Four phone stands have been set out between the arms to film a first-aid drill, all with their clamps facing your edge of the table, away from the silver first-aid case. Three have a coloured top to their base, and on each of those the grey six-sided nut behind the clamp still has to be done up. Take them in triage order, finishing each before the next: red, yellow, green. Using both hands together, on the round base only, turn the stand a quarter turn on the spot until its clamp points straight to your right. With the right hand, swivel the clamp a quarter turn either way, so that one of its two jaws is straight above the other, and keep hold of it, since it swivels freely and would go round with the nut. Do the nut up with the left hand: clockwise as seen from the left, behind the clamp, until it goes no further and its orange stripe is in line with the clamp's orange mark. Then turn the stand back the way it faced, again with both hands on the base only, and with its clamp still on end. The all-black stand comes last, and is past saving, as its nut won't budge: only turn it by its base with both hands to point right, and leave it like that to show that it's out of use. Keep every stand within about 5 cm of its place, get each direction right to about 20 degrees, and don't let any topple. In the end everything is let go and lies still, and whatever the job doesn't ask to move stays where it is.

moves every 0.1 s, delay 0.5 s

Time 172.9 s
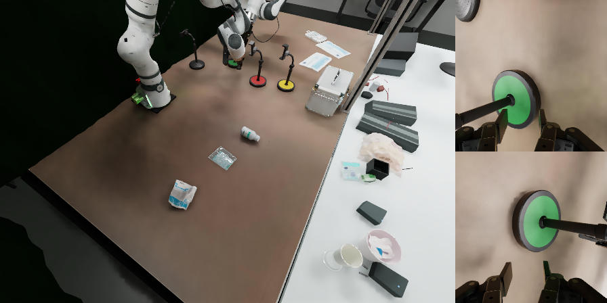C555 R522675559515570570506429570043e449540481 L520673594469582452544557569042e610573701

R503524514 L477517480
R504523512 L488521480
R504521510498502500500 L497520482
R504519509497502500500 L501519485
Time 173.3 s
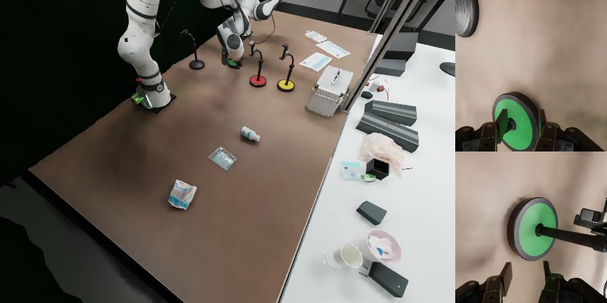C555 R520676563514569571505428569043e450541482 L509676596470582452545557569042e611578694

R504516508497502500500 L500513490
R504513507497502500500 L498509493e503518497
R504511506498502500500 L496506495e502514497
R504511505498502500500 L496504496
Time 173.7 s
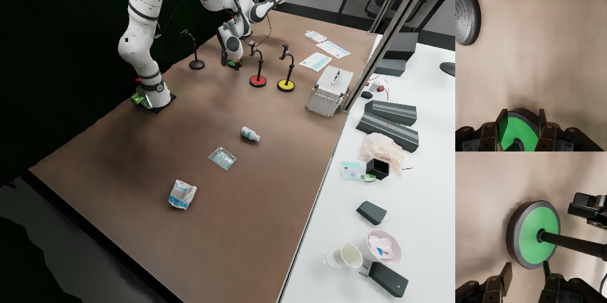C555 R519679566514569571505427569043e453544483 L503680592470582451545557568042e612583684

R504511505498502500500 L496504496
R503511504498502500500 L496504496
R503510505 L497504497
R502507504 L497503497
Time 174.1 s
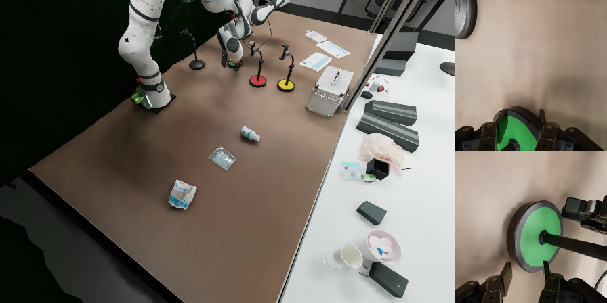C555 R519681566514569571505428569043e454545483 L504683590470582451544557569042e612586683

R502504502 L498501498
hold
hold
R500498499
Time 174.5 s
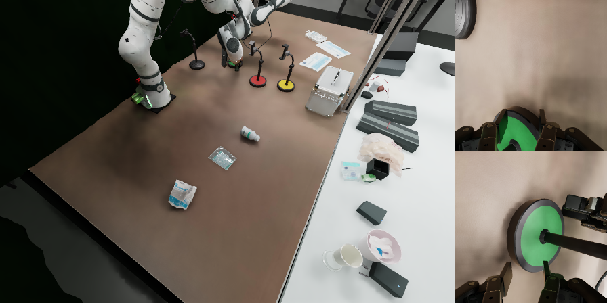C555 R520682567515569570506428569043e455546484 L504683590470581450544558568042e612587682

R499498499
R499498499
R499498499
R499498499
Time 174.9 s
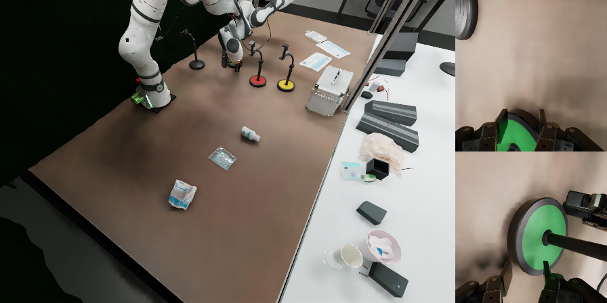C555 R520684568515570570507429570043e457548484 L503684589468581450543559568042e612590682

R499498499
R499498499
R499498499
R499498499
R499498499
R499498499
R499498499
R498498499
R498499499
R498499499
R498500499500500500490 L500499501500500499491
R498500499500500500490 L500499501500500500491
R499500499500500500493 L499499501501500500493
R499499501
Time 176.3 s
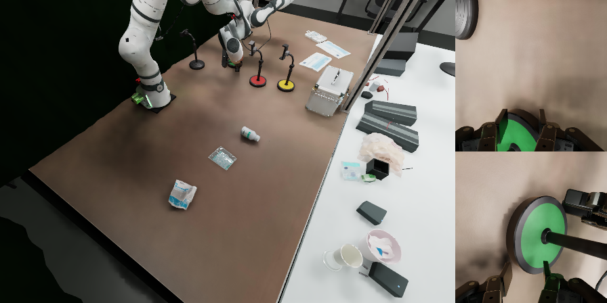C555 R521684568515570570506429570043e457548484 L503684589468581450543559568042e612590682

R500499502
hold
hold
hold
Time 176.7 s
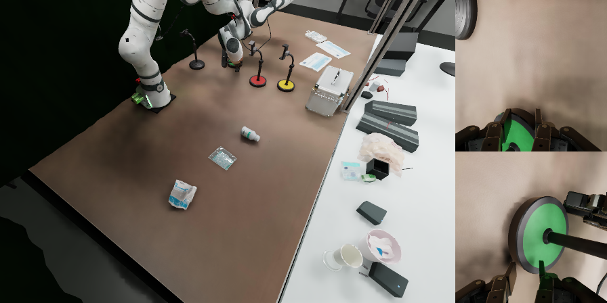C555 R520684567515570569506429570032e457547484 L503684589469581450544559568033e612589682

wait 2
R498499506 L502501496
R497498510 L504500492
R495496514 L506497488
R494495518 L508494483
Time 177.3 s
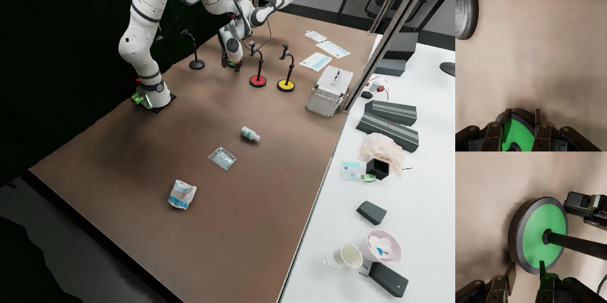C555 R520684567516570569506429570033e456547484 L503683589469581450543559568033e612589682

R492494517 L510494484
R491494515 L512494485497501499500
R487493513 L516493486496501499500
R483492512 L519492487496501499500
